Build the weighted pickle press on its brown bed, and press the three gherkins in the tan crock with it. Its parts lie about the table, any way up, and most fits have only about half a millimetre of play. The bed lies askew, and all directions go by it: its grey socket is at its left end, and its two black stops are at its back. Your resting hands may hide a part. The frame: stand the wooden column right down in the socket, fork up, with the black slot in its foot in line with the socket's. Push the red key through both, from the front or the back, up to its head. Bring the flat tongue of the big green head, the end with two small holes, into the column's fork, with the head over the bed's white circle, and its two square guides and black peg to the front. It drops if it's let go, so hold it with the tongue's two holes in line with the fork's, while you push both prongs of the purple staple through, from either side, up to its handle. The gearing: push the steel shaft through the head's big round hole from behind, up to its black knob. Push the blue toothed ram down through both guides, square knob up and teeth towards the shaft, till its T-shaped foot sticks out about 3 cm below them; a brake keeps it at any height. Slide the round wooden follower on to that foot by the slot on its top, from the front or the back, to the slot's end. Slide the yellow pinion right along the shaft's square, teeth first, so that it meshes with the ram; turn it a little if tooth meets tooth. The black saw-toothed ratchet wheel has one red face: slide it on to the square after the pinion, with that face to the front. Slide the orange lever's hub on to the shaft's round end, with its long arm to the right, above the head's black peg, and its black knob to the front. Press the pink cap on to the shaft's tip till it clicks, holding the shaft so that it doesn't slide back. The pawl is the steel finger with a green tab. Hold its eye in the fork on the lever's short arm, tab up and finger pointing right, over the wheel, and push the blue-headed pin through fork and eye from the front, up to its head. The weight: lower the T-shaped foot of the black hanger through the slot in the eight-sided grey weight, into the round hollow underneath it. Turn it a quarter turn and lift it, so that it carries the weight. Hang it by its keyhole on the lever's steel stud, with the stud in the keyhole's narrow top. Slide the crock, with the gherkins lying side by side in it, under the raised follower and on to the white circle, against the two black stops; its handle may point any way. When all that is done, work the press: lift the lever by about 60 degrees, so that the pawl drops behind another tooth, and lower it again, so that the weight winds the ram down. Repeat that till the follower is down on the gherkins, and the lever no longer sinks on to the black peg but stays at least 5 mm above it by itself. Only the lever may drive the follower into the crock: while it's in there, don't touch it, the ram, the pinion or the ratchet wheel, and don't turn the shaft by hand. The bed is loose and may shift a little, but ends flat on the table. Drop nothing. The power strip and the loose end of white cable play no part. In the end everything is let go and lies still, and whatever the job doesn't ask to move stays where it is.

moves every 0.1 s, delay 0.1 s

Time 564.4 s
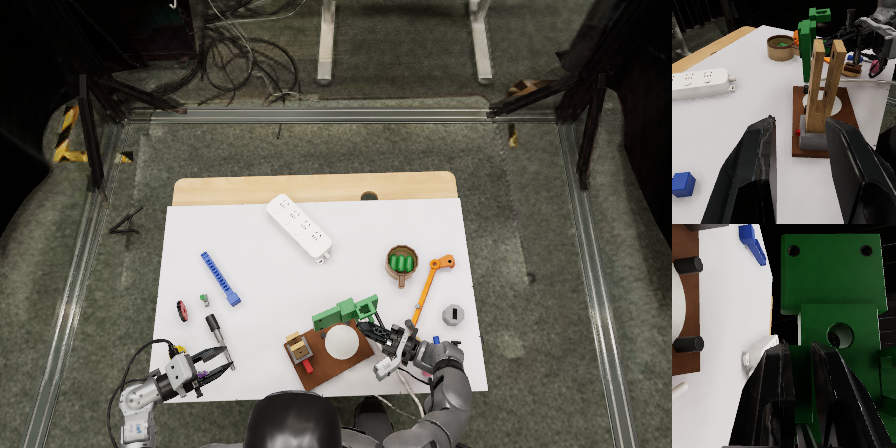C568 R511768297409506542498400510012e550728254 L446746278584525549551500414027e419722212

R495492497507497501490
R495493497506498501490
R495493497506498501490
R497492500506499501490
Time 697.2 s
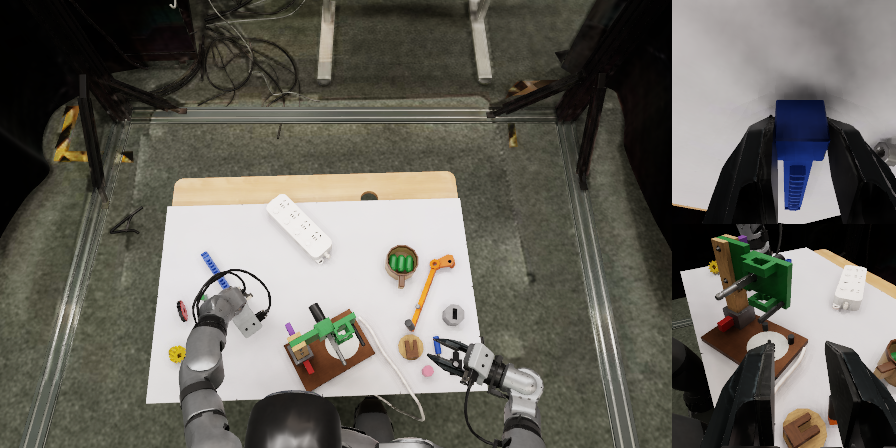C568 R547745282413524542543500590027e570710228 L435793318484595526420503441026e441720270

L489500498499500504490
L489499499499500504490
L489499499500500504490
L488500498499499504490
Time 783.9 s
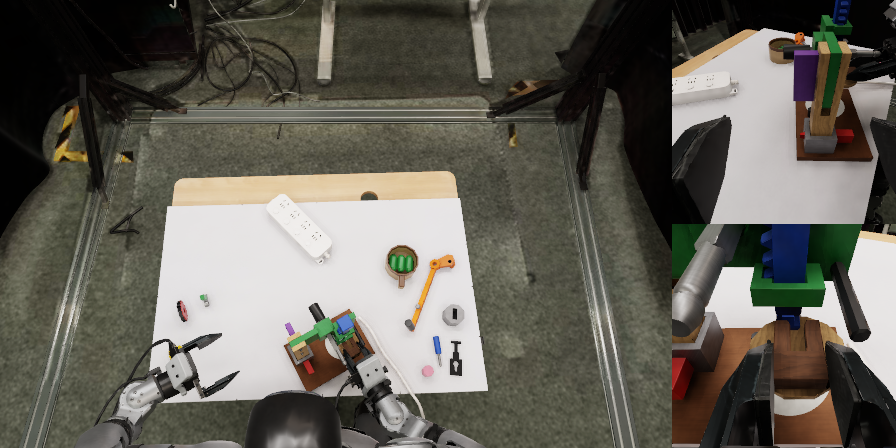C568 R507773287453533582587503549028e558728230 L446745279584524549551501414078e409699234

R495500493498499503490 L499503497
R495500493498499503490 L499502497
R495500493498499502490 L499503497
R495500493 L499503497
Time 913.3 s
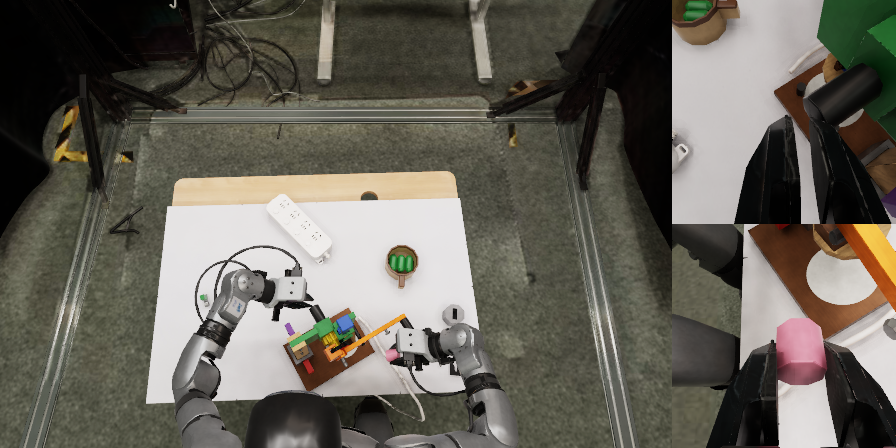C568 R528770280424565493506517598024e565718241 L486760308575565495492501400009e435723266

R484486504494518516490
R485486503494518516490
R485487503494519516490
R486487502494519516490
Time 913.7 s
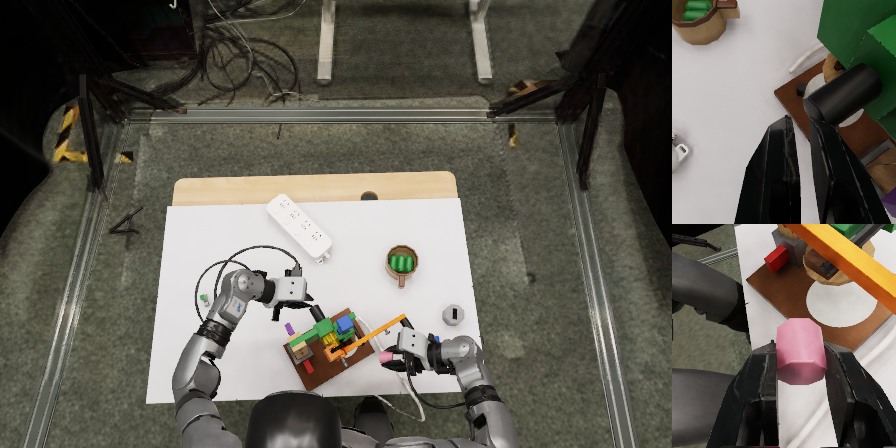C568 R524767278415553504522529593024e566719236 L486760308575565495492501400009e435723266

R486487502494519515490
R486487502495519515490
R486487501494519515490
R487487500494519514490
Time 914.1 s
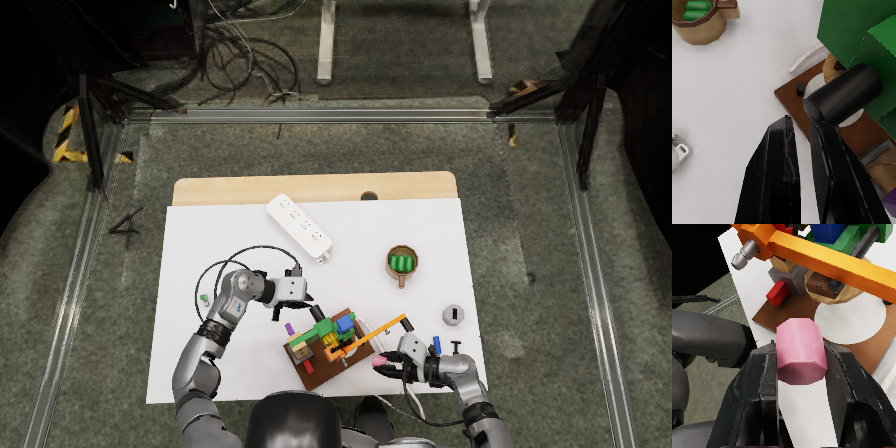C568 R519766276411541519536541583024e565720229 L486760308575565495492501400009e435723266

R488488500494519514490
R487488498494519514490
R487489498494519514490
R488490497493519513490
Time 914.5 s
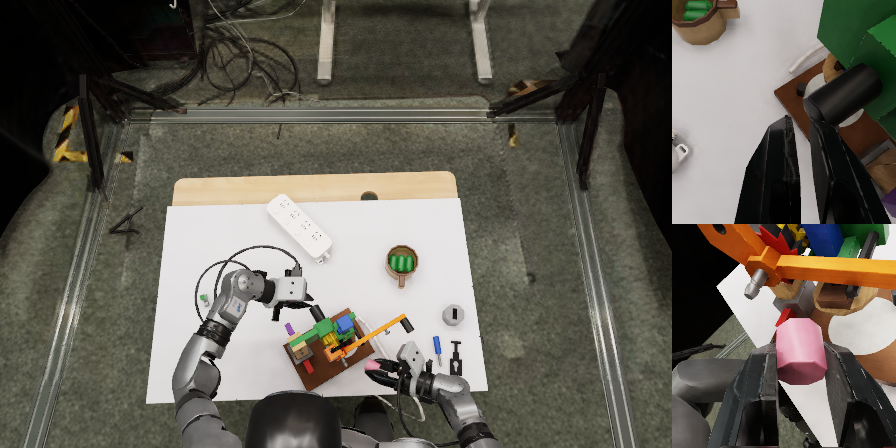C568 R515764274412531535547555569024e563721221 L486760308575565495492501400009e435723266

R488490496493519513490
R489491494493520513490
R489491493493520513490e481503470
R490492494494519512490
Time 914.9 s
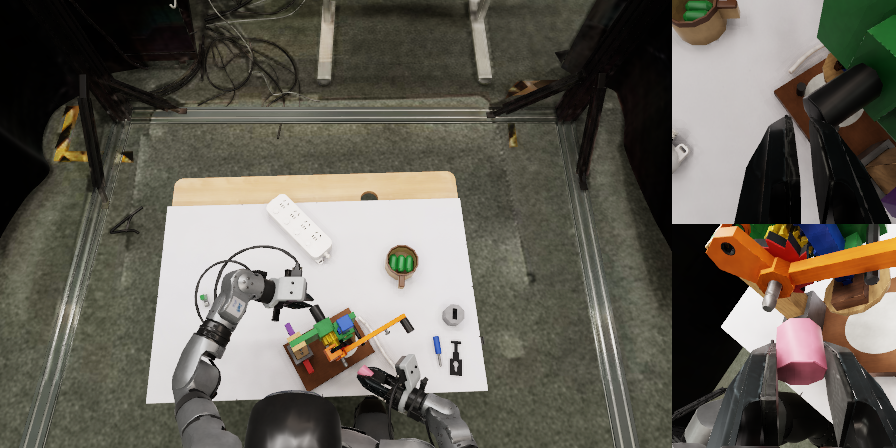C568 R511763270418525552553567552024e559721212 L486760308575565495492501400009e435723266

R491493495495516510490
R492494496495512508490
R494494497497508506490
R492495499498506506490
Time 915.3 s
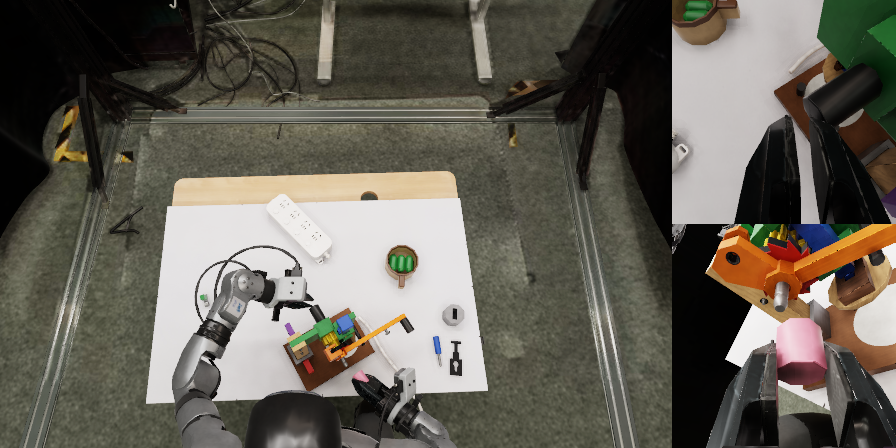C568 R509762269425523562555574539024e554722205 L486760308575565495492501400009e435723266

R491496501498506506490
R489496502497507506490
R489496502496508506490
R491496501497506505490
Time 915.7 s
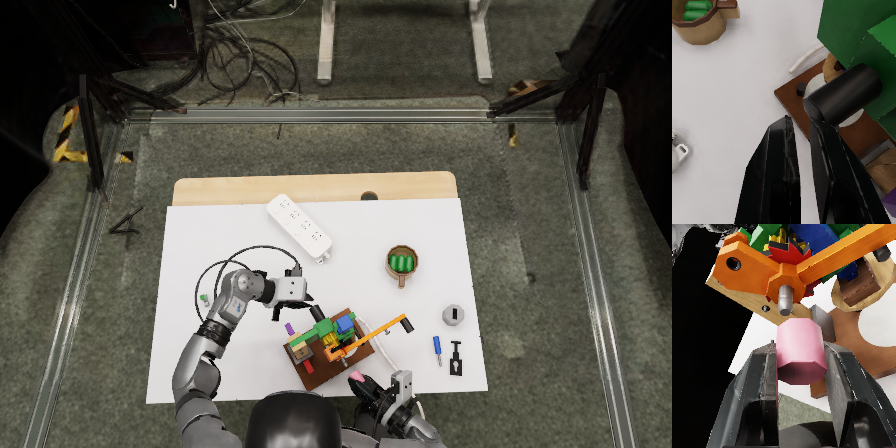C568 R507761270429522567555576533024e552723203 L486760308575565495492501400009e435723266

R494496499498503504490
R496497498499501503490
R496497498500501504490
R497497498500501503490
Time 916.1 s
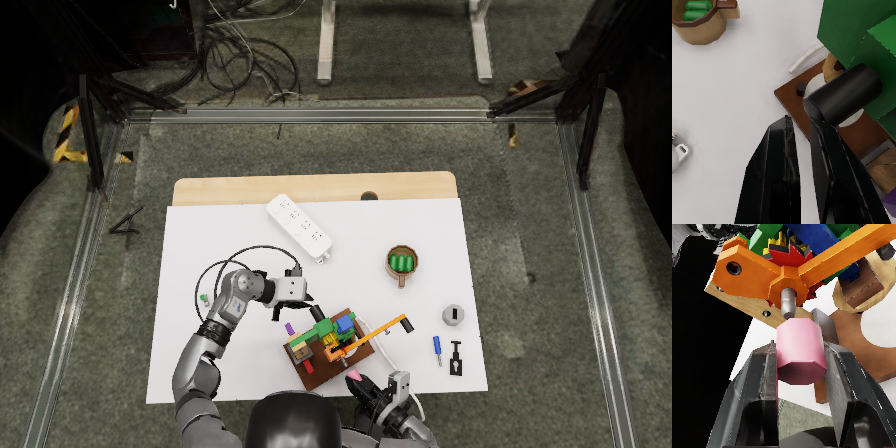C568 R506761270430522568555577532024e551723203 L486760308575565495492501400009e435723266

R497497498499501503490
R497498498
R497498498
R497497499499500503490
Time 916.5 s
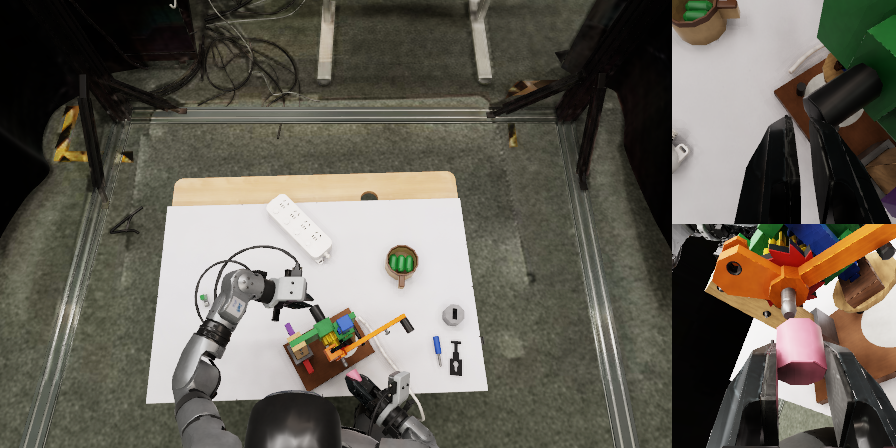C568 R506761270430522568555577531024e551723203 L486760308575565495492501400009e435723266

R497497499500500503490
R497497499
R497497499500501503490
R497497499
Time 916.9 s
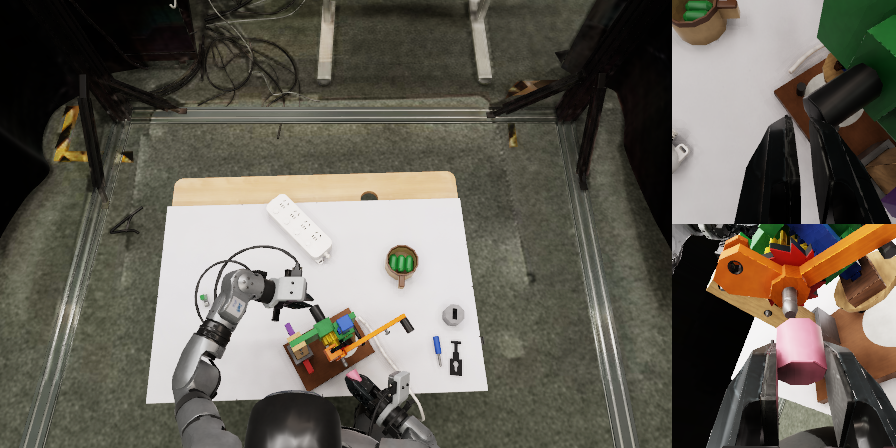C568 R506761270430521568554578532024e551723203 L486760308575565495492501400009e435723266

R497497499
R497497499
R497497499
R497497499
R497497499
R497497499
R497497499
R498498499
hold
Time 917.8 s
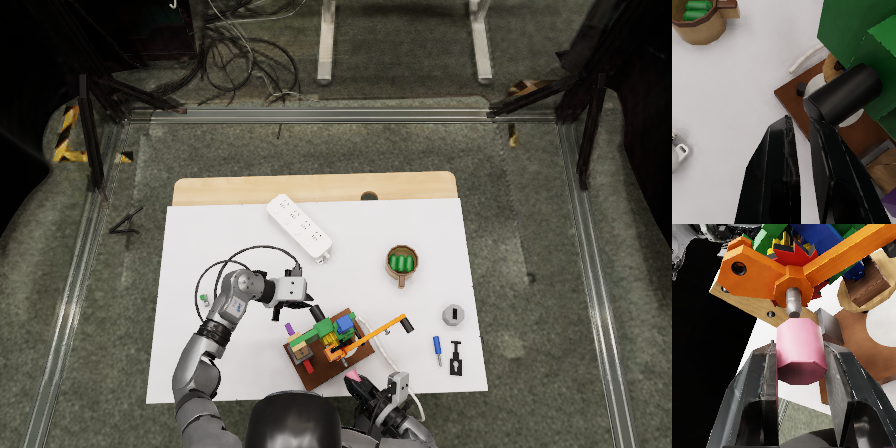C568 R505761270430520568553579531024e551723202 L486760308575565495492501400009e435723266

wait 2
R499499502500500499490 L500501499
R499499504500501498490 L501502497
R498499506 L501502497
R497499507500501497490 L500501497
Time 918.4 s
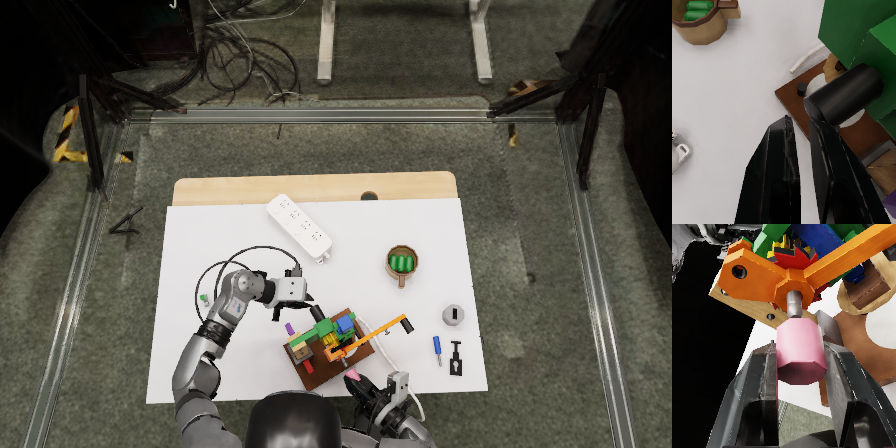C568 R505760271431521570555578530024e550723202 L486760308576565496493502400009e435723266

R497500504 L500501497
R498500502 L500501497
L500501497
L500501497
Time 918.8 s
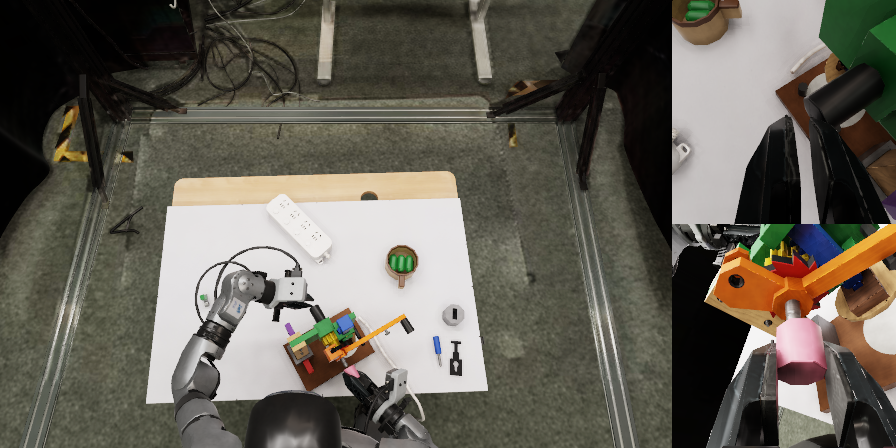C568 R505760272433522570556578529024e550723203 L486760308576565496493502400009e435723265

L500501498
L500501498
L500501498
L500501498
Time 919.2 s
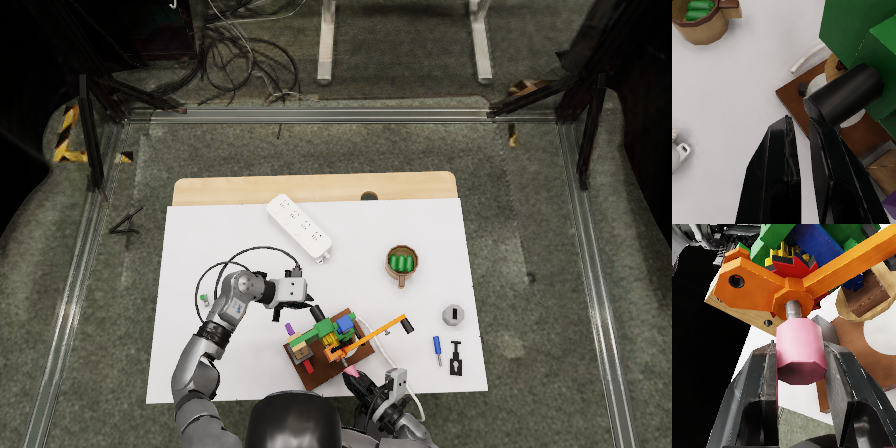C568 R505760272432522570556577529024e550724203 L486760308576565496493502400008e435723265

L500501498
L500501498
R499500501 L500501498
R499500501 L500501498
R498500502 L500501498
